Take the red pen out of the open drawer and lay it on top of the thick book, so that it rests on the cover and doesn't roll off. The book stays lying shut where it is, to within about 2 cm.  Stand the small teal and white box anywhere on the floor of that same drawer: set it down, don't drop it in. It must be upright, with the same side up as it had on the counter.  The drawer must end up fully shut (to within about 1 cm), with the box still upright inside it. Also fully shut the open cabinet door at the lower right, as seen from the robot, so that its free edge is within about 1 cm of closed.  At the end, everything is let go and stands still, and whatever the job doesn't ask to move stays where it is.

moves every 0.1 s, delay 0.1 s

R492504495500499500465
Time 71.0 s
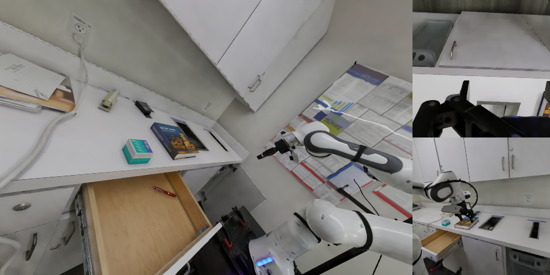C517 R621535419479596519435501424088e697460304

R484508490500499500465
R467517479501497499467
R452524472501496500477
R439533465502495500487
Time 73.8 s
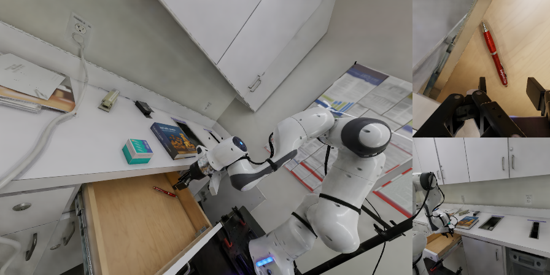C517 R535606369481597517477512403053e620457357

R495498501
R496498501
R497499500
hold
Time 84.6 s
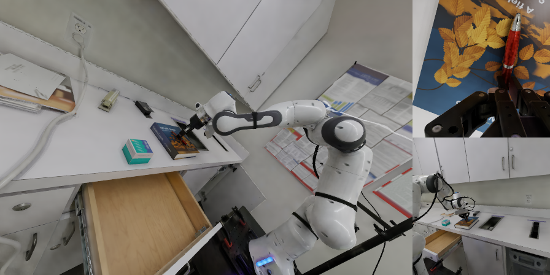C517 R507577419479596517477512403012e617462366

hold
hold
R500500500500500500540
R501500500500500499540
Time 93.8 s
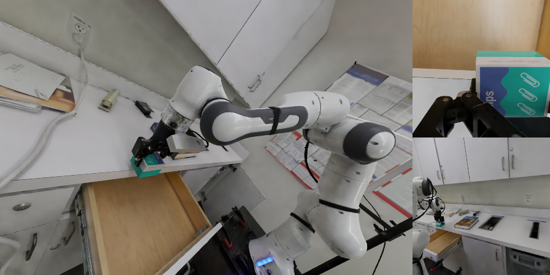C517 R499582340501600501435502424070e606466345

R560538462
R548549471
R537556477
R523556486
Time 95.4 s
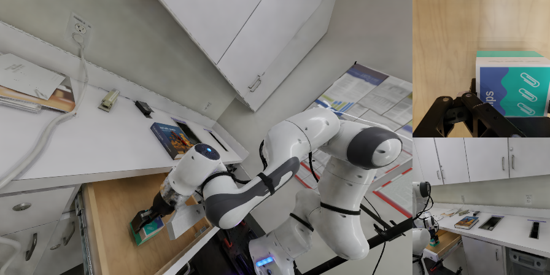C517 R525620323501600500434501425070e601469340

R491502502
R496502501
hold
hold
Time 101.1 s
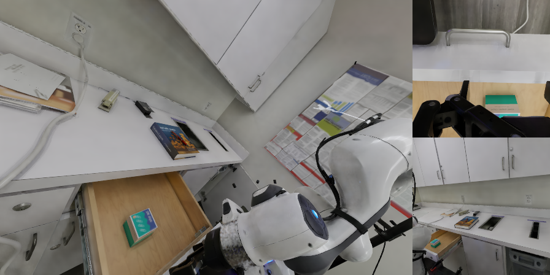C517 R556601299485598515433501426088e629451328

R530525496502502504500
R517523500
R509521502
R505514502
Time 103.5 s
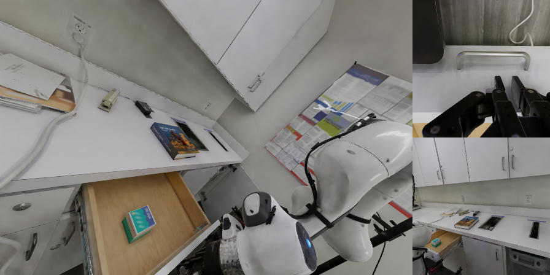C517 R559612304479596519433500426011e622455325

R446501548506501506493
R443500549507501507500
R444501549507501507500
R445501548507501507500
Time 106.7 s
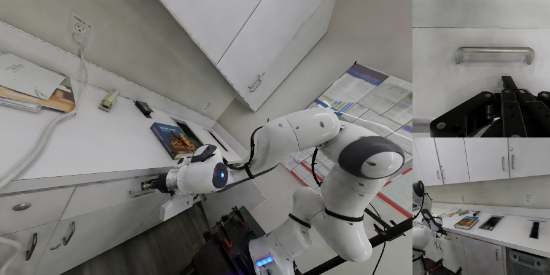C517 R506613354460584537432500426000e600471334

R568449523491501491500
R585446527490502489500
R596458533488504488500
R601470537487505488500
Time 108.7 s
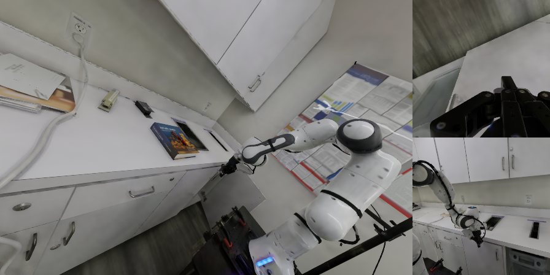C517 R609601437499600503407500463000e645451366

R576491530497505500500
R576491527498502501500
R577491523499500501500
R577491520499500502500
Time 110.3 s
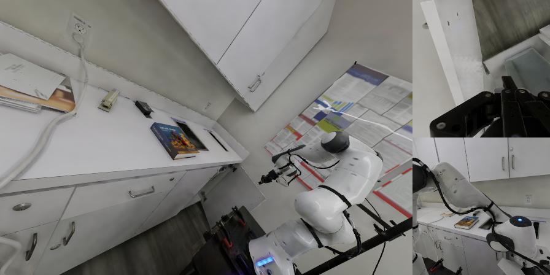C517 R713588478496599517405501470000e670458381

R553508527500498505500
R545509525500498505500
R533510522499498505500
R524509520499498505500
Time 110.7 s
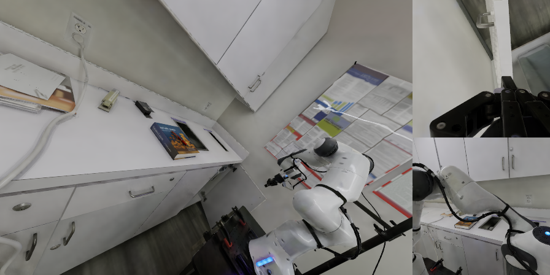C517 R735588484495598519405501470000e678465389

R512508516499498505500
R504506512499498504500
R495504508499498504500
R490503504499499504500
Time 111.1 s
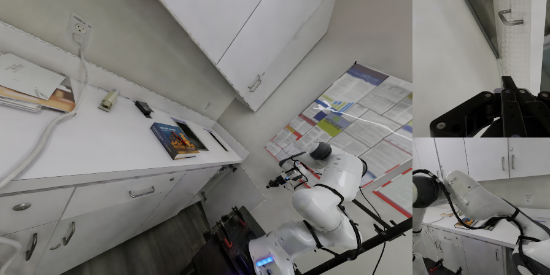C517 R744590489494598520405501469000e682470393

R486502502498499504500
R485502500498499505500
R485502499498499505500
R486502498498499504500
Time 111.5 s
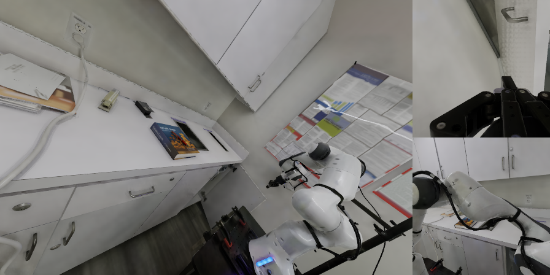C517 R744590490494598520405500469000e683471394

R489502498499499503500
R492501499
R496500499
R498499498
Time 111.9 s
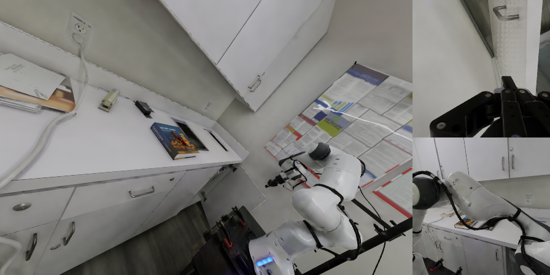C517 R741591490491598519405497468000e683471394

R500499498
hold
hold
hold
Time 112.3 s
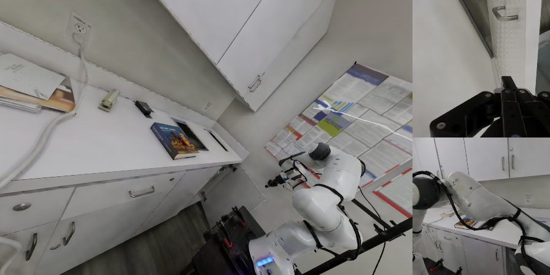C517 R741590490490598519405497468000e683471394

hold
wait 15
R499510500
R499519500
R498534499
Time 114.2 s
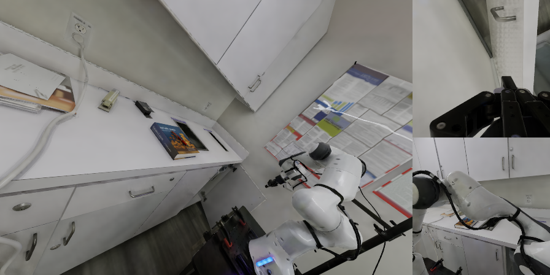C517 R740591489490598518405496468000e683471394

R500547500
R502553501
R504554502
R503545502
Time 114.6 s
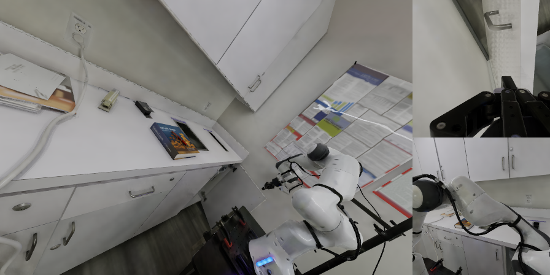C517 R737601487488598518405495468000e683474396

R501535502
R497522501
R493513499
R489508497
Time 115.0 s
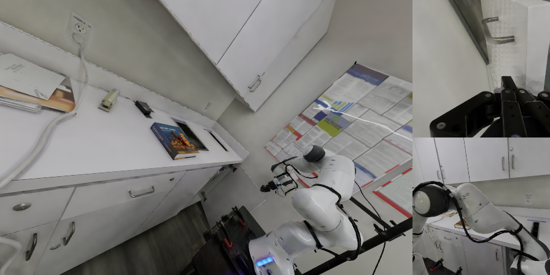C517 R735610486489598518405495468000e684477399

R485506493501499499500
R476504489502497500500
R468503484503496500500
R459504481504494500500
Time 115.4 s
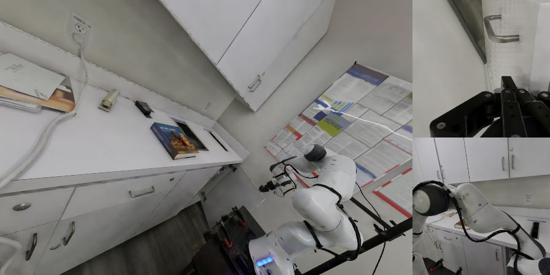C517 R732612485488598519406495467000e684477399

R452505479504493501500
R442506477505492501500
R436507476505491502500
R431506478505490502500
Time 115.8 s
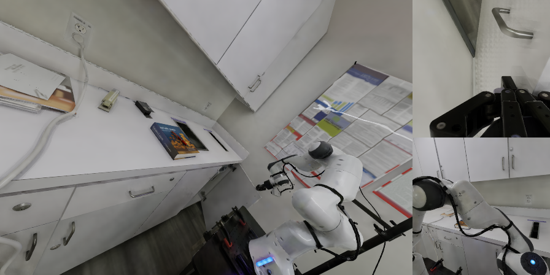C517 R717612481485596523409495459000e681471394

R429506480505489502500
R429505485506489502500
R431506489506489502500
R432506495506490502500
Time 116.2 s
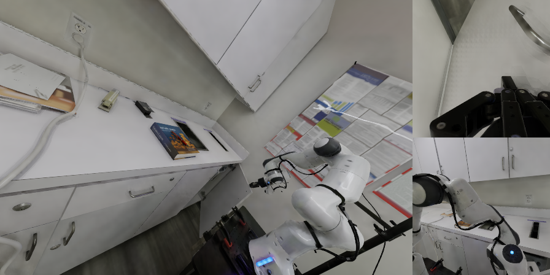C517 R694613477478594527414495449000e678466391

R434504502506490501500
R436504509506490501500
R436504515506490501500
R438506522506491502500
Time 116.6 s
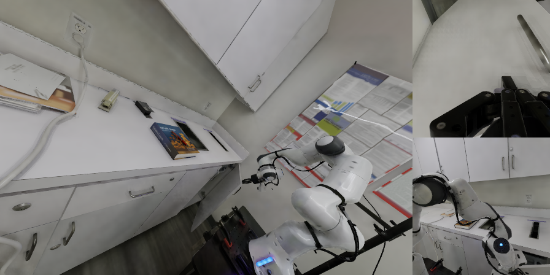C517 R672614477472591530421496439000e675466391

R440508527506491502500
R446510532506493502500
R452512536505494502500
R460513537505495502500
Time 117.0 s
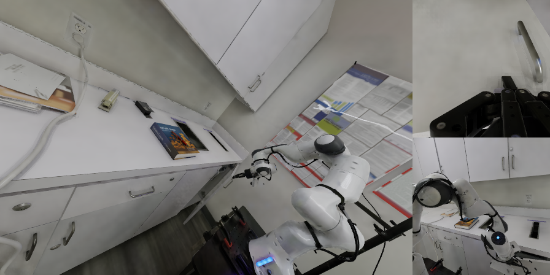C517 R653613481467589532428498430000e673467393

R465513536504496501500
R472513534503498501500
R477512532
R482511529
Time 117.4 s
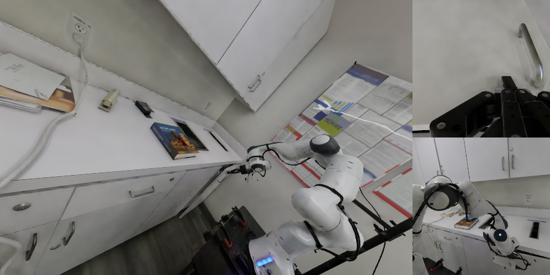C517 R642613487462587532433498426000e671471397

R486511527
R490511524
R492511523
R496511519500503498500
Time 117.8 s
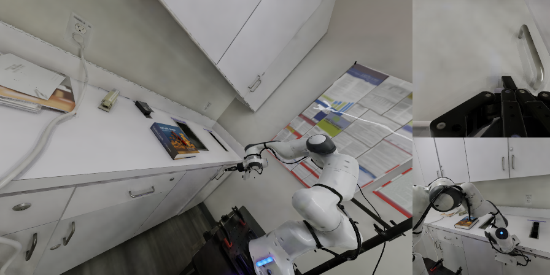C517 R636613491461586533434499425000e669473399

R500511517500503498500
R502511514500503499500
R503510513499503499500
R503510513500503499500
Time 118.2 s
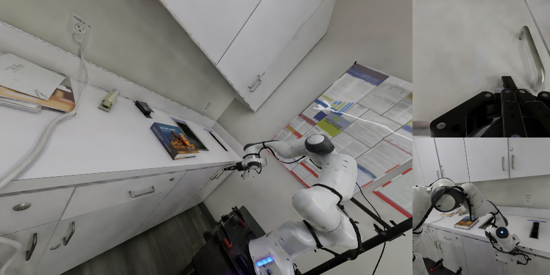C517 R635614493462586533434500425000e668474400

R503509513500503499500
R501509512
R499506510
R500500500500500500500
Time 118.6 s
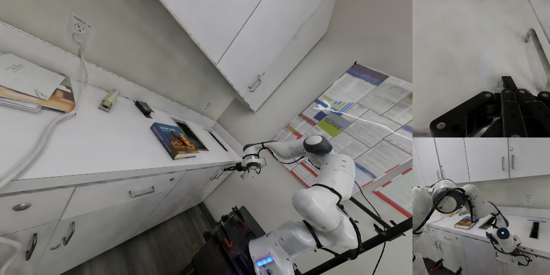C517 R636616494463587534433500426000e668475401

R500500500
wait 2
R506495493
R513491487
R527483474
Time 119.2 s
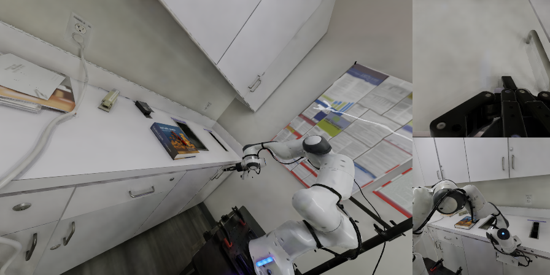C517 R637616494463587534432500426000e669476401

R539475461
R545469451
R545465447
R536466448
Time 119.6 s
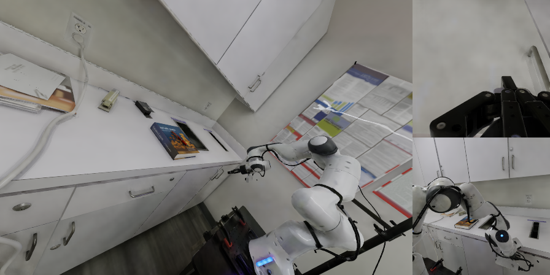C517 R648613489465587535431501428000e673471397

R528468451500497502500
R518473458500497502500
R511478465500498502500
R504484473500498502500
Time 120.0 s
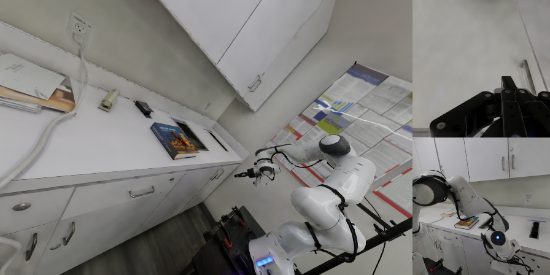C517 R658607480465587534431501427000e675464389

R500488479500498502500
R498490483500498502500
R498492485500498502500
R498492486500498503500
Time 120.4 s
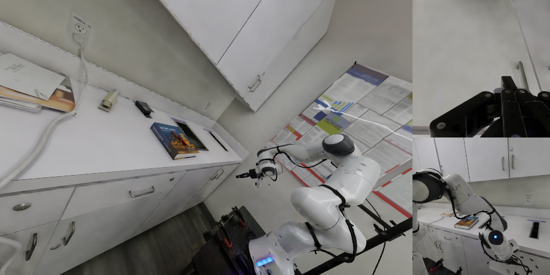C517 R659605477466587534431501427000e675461386

R498492487500498503500
R499492489
R501493493
R500495496
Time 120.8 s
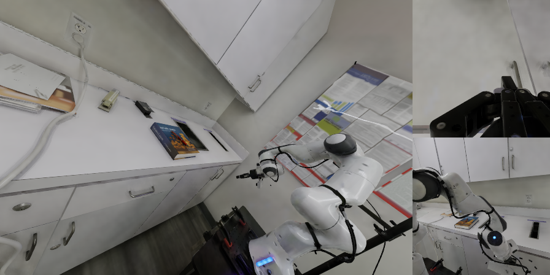C517 R658604475463587533432499427000e675460384

R499498498
hold
R499502501
R499503502
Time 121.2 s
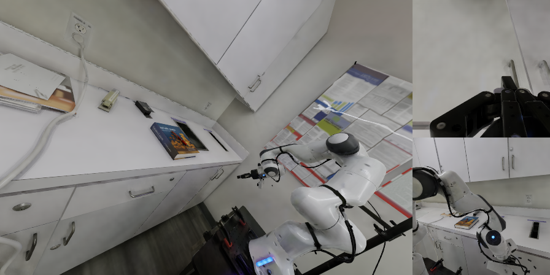C517 R659603473463587533433499426000e674459382

R499502503
R500502503
R500503503
R500503503
R500503503
R500503503
R500502503
R501502503
R501501503
hold
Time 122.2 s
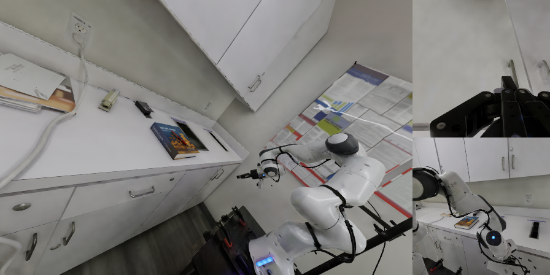C517 R658603474462586533433499426000e674459383

hold
hold
hold
hold
R501500499500500499540
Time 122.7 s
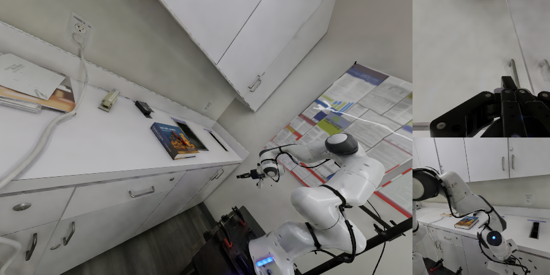C517 R658603474462586533433499426000e675459383

R501500499500500499540
R501500499500500499540
R501500499500500499540
R501500499500500499540
